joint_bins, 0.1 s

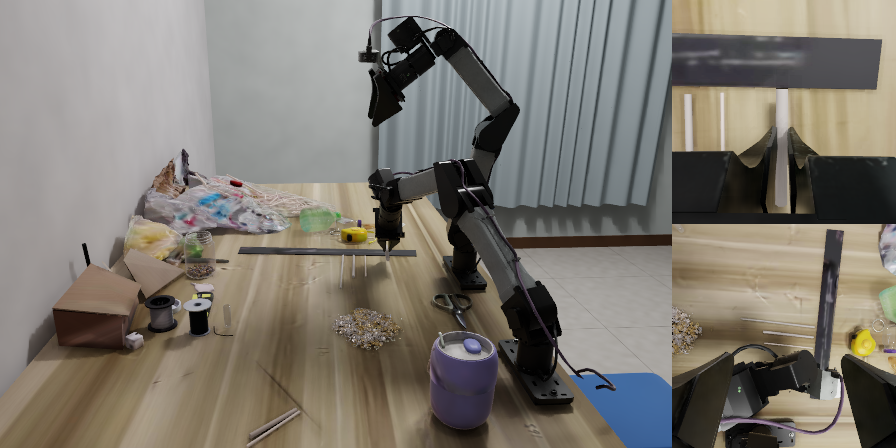R joints -10 77 126 -87 -6 -10, 249 -271 425, 78 -5 -62, 0 -100 7, 87. L joints -68 142 120 -26 19 20, 192 -350 47, -6 -71 -70, -100 9 -1, 9. Camera 424 1114 597, -6 -95 -31, -100 6 0

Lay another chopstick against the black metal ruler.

128 128 128 128 128 128 255 128 129 128 129 128 128 0
